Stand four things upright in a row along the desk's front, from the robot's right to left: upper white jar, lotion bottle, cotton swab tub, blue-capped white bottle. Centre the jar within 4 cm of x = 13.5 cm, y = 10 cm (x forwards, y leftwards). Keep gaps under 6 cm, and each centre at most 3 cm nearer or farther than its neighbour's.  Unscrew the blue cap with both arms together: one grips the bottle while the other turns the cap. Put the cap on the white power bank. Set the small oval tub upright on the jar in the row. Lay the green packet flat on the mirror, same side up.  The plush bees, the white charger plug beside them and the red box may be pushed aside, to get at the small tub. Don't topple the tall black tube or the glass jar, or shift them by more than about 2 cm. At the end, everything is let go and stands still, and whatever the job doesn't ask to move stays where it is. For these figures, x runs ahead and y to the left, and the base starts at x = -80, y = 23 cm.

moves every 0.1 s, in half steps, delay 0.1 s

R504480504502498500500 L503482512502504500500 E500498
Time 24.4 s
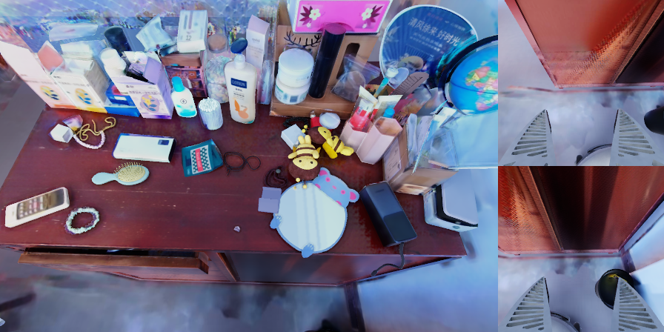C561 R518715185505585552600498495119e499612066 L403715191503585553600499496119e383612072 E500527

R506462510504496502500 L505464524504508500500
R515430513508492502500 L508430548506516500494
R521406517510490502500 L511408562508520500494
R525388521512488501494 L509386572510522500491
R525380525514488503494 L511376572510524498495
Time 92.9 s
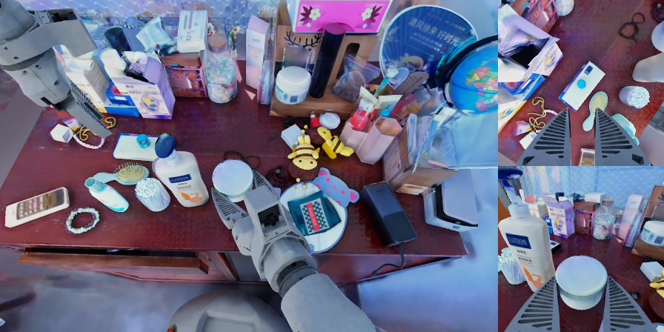C561 R491625306462550578589499545084e560604173 L421607332508600506555501417045e402485256 E500527

R506550499
R504532499
R504514503502500500517
R504506503502500500517
R502502502500500500514
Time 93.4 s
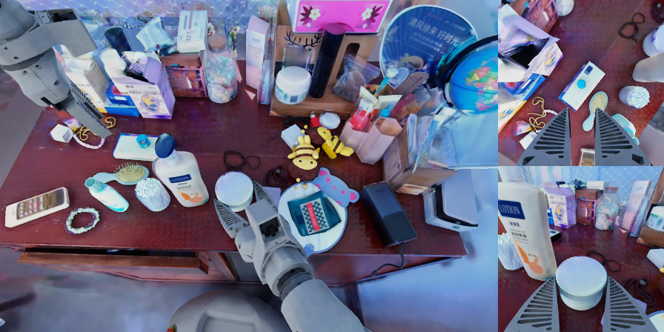C561 R491634306461549578589499545097e563603168 L421607332508600506555501417045e402485256 E500527

R502504500
hold
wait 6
R500480500
R500460500
R507426507502504500500
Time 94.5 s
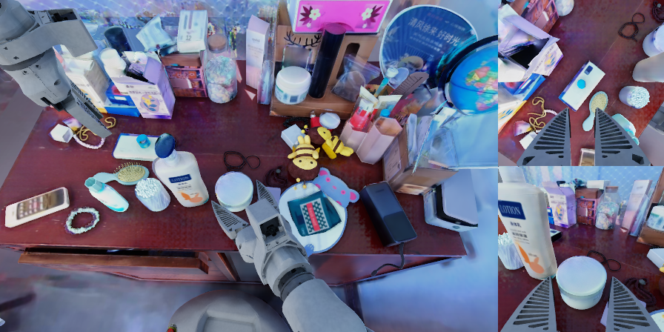C561 R492633305461550577589500546099e562603169 L421607332508600506555501417045e402485256 E500527

R513408510502506500500
R533418524502516500500
R553440535500524498500
R575466547498534500500
R590478559500542500500e452514547
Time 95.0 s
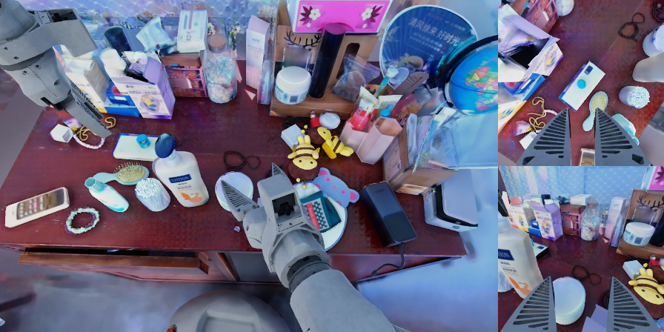C561 R503616312476552582596498529099e552607181 L421607332508600506555501417045e402485256 E500527

R597490560498544502500e456510546
R601490562498544500500
R595494560498546500500
R591494563498546502500
R570498557499544504500
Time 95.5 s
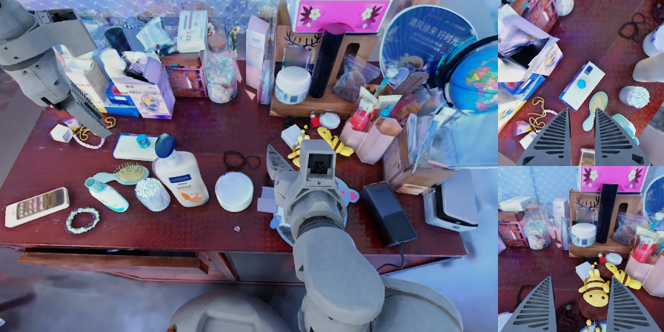C561 R526616325507553584600498493099e537610192 L421607332508600506555501417045e402485256 E500527

R556502555499544504500e356484555
R530508546499538506484
R514508543499532508484
R520508542499534506477e408462540
R516510544499536506486
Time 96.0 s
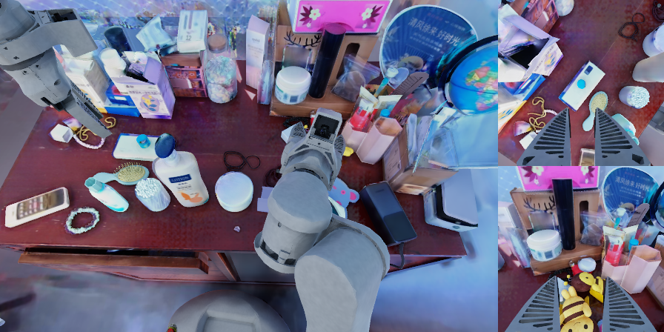C561 R541618337535555576591499459078e512605204 L421607332508600506555501417045e402485256 E500527

R503512542501532506482
R505508538501530504490
R501504526501522504492e447456529
R500502518501514504500
R499500510500506502500
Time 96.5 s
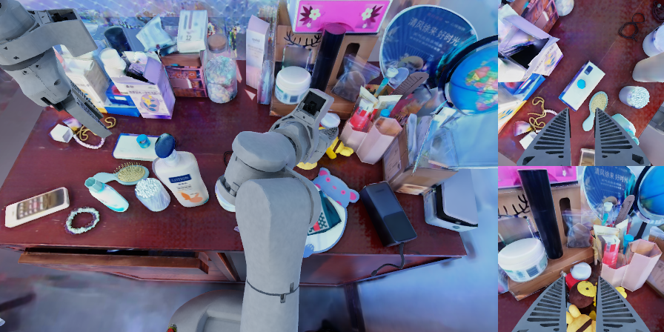C561 R543621345550557565578502437052e496595213 L421607332508600506555501417045e402485256 E500527

R506498501
R510498497
R510498497
R510498497
R510498497
R506498497
